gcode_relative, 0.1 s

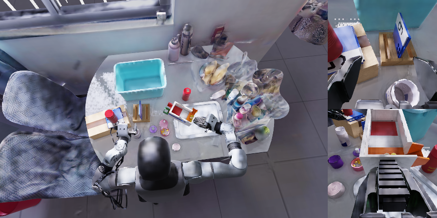R 261 -215 167, 48 81 -35, 86 -52 -1, 22. L 280 157 127, 88 -17 -44, -16 -99 6, 70. Camera -21 -20 1068, 37 -2 -93, -8 -100 -1

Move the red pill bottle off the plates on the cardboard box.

T1 G91 G1 X0.0 Y0.0 Z0.0 A0.0 B0.0 C0.0 S0.0
T2 G91 G1 X-2.7 Y13.5 Z4.6 A0.1 B-1.6 C-0.4 S78.2
